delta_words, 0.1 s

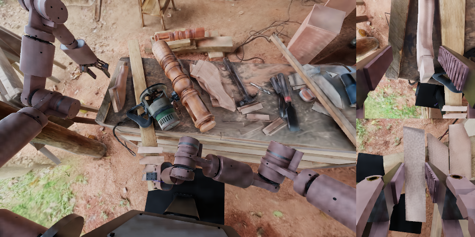R -149 685 9, -41 91 -1, -2 0 100, 26. L -403 537 457, -1 100 7, 100 0 5, 61. Camera 740, -6 92 39, 100 7 0

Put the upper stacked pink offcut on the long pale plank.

R left 8 down 14 near 1 ccw 1 tipright 1 close 11 L right 0 tipaway 0 open 1
